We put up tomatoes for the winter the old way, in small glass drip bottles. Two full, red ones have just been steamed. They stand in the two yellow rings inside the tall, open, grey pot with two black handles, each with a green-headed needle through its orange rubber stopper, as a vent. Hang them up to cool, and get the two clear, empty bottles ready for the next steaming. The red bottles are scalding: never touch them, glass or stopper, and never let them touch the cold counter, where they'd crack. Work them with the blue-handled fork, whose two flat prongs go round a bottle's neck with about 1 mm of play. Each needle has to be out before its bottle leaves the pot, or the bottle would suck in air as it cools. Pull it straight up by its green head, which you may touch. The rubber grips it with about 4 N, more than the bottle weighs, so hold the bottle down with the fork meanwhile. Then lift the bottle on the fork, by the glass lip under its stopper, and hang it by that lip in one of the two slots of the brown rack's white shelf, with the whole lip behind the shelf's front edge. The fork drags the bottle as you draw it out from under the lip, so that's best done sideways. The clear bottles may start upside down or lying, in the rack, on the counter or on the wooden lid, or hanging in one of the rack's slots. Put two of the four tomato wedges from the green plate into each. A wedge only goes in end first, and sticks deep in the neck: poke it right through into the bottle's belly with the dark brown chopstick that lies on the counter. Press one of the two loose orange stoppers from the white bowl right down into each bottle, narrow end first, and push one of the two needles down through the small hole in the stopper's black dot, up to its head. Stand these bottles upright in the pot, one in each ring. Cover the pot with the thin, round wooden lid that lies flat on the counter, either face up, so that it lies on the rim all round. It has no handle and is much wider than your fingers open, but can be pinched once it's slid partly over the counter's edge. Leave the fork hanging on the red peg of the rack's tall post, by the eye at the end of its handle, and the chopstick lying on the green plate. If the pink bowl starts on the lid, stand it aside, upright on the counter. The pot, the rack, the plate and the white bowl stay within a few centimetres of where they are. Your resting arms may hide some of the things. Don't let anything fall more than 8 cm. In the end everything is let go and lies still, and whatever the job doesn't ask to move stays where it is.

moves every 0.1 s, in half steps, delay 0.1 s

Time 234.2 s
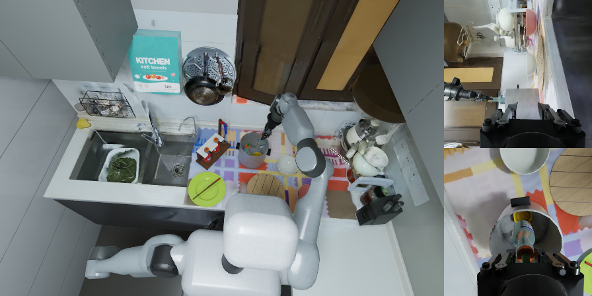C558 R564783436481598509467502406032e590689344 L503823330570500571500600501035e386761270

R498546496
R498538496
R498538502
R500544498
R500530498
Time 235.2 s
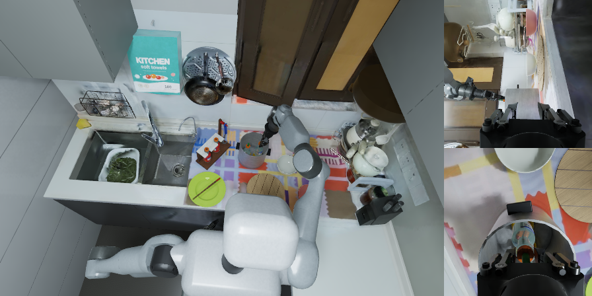C558 R564800436481598508467501406032e591698346 L503823330570500571500600501035e386761270

R498510500
R500510500
R500510502e506516501
R500510502e508518501
R498506500
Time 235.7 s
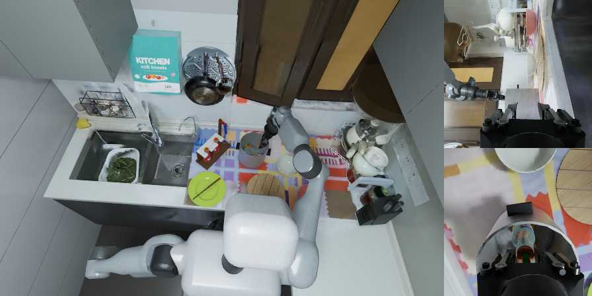C558 R564803436481598508468501405032e592699346 L503823330570500571500600501035e386761270

hold
hold
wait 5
R500506500
R502514500498500498490
R502518500
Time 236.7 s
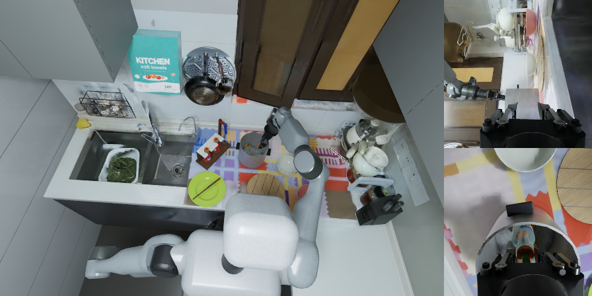C558 R564804436481598508467501406032e592701346 L503823330570500571500600501035e386761270

R500516500
R500514498
R502512500
R500512500
R500512500
